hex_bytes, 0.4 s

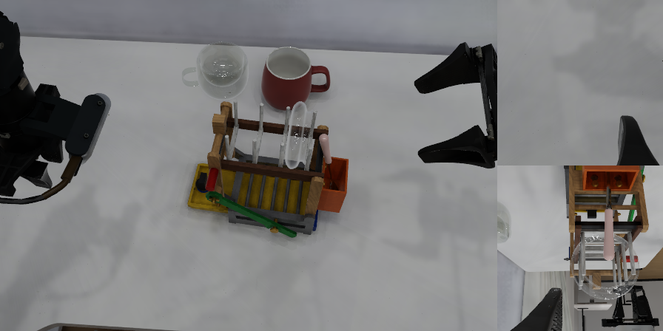R 213 438 344, -76 64 12, -16 0 -99, 99. L -255 505 315, -5 100 0, -14 0 -99, 29. Camera 694, 0 84 54, 100 0 0

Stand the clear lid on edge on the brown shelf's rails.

done
